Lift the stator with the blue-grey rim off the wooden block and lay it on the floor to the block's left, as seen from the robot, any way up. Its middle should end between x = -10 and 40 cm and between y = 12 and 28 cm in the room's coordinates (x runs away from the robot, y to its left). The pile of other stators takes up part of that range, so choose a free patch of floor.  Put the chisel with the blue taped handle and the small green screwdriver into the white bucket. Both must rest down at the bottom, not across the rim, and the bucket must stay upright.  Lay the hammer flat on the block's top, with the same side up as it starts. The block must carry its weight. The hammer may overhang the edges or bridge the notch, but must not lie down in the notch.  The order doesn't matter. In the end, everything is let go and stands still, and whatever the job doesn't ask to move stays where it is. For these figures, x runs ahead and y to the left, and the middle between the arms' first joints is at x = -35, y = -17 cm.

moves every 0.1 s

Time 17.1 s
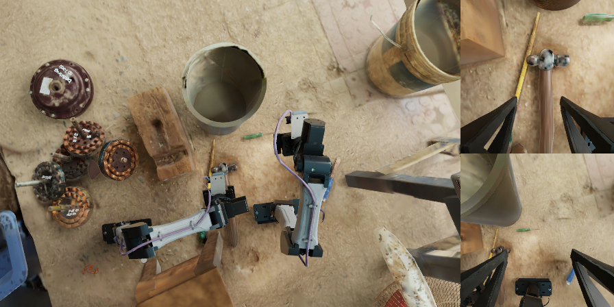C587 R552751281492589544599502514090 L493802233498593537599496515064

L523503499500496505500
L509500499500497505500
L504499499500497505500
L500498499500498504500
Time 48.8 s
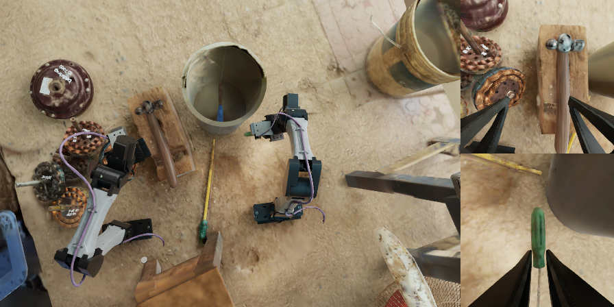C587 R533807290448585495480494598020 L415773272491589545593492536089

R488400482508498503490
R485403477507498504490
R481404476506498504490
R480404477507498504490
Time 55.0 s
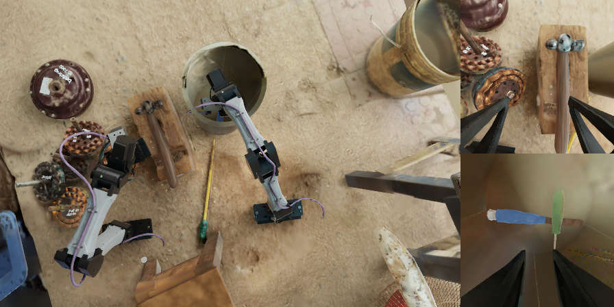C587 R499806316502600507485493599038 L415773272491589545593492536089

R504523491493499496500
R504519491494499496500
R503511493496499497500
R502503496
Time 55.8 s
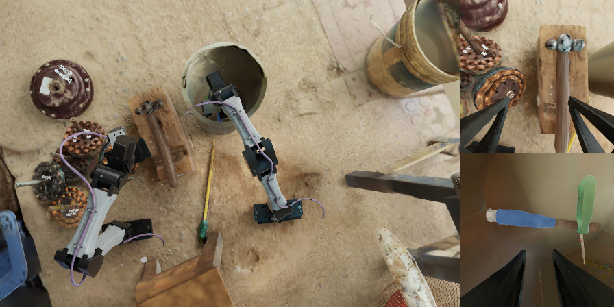C587 R500812313505600502484499599038 L415773272491589545593492536089

hold
R500489503502500502500
R500477505503500503500
R498457509506500506500
R496437514509500509500
R495422515512500511500
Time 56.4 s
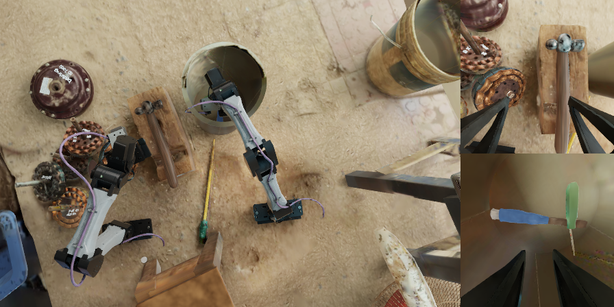C587 R499804316503600506484495599038 L415773272491589545593492536089

R496414512513500512500
R500411506513500513500
R502410502514500513500
R507411495514500514500
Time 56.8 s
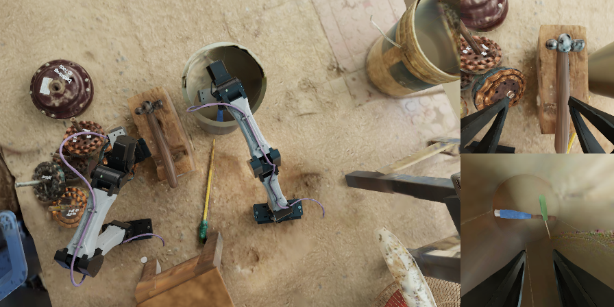C587 R498782320493598518485481597038 L415773272491589545593492536089

R510413491516500515500
R515414485517500516500
R517414483519501517500
R516419485519501518500
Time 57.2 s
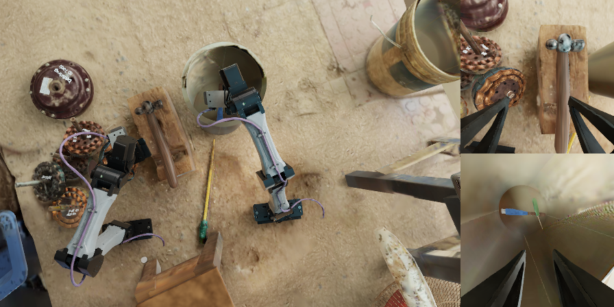C587 R503759314482594531490467594038 L415773272491589545593492536089

R513425488520501518500
R509441492517501516540
R506453495514500513540
R501464499512500511532
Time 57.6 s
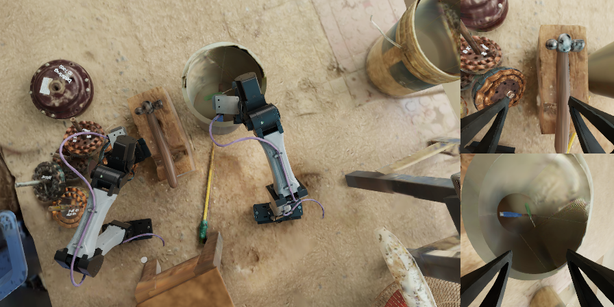C587 R507746310474587541495457590077 L415773272491589545593492536089

R500471502510500509513
R499476502508500507507
R499476503508500507500
R499477503508500506500
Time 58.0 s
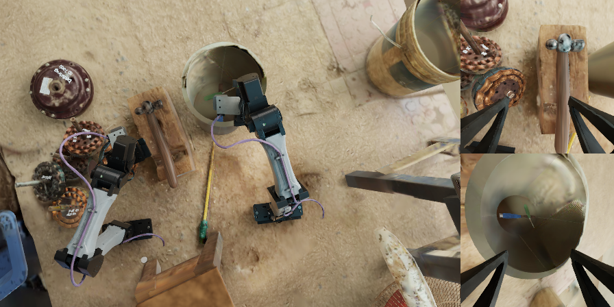C587 R507744310472586542496455589089 L415773272491589545593492536089

R499477503508500506500
R499477503508500506500
R499477503508500506500
R500478502508500505500
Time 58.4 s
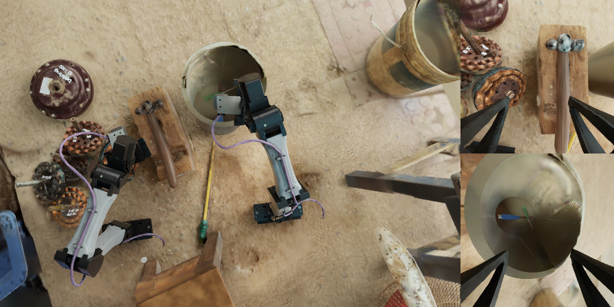C587 R507742310470584544497453588089 L415773272491589545593492536089

R500482501506500504500
R499489501504500503500
R499497502
R499503502
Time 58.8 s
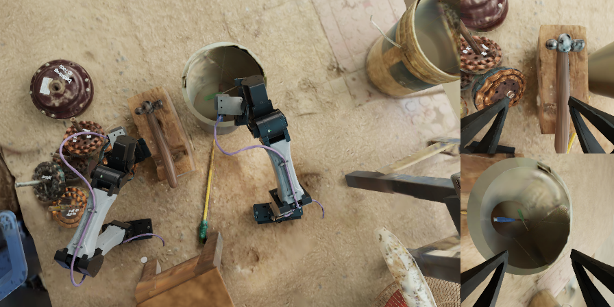C587 R507737310467581549499448585089 L415773272491589545593492536089

R500504501
R501505501
R501505500
R501505500
R500504500
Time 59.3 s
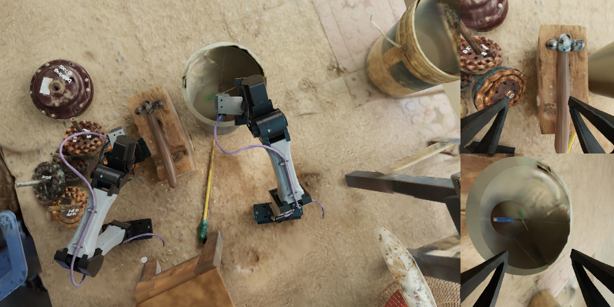C587 R507738310467581549499448585089 L415773272491589545593492536089

R500503500
R500502500
R500502500
hold
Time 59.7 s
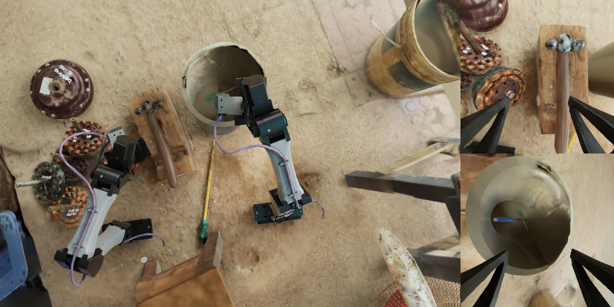C587 R507738310467581549499448585089 L415773272491589545593492536089

R500502500
R500502500
hold
hold
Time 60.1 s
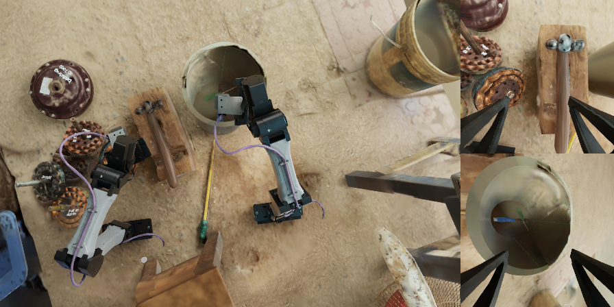C587 R507738310467581549499448585089 L415773272491589545593492536089

hold
hold
hold
hold
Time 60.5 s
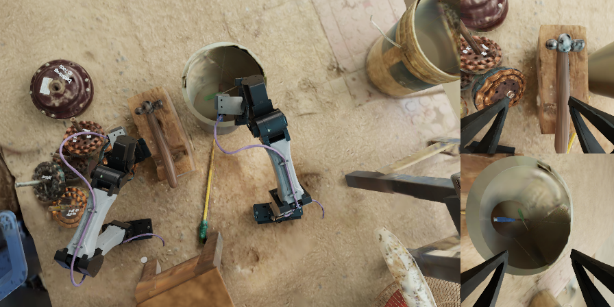C587 R507738310467581549499448585089 L415773272491589545593492536089

done
